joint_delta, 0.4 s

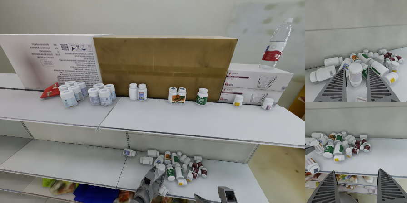R joints -100 0 6 -135 2 -44 5, 351 -258 130, 67 1 -74, -1 -100 -2, 119. L joints 67 6 23 -78 3 -8 -3, 504 -23 97, 82 -43 -38, -47 -88 0, 61. Base. Camera 59 24 855, 86 0 -50, 0 -100 0

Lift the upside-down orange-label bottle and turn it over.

L412463509667499427503501
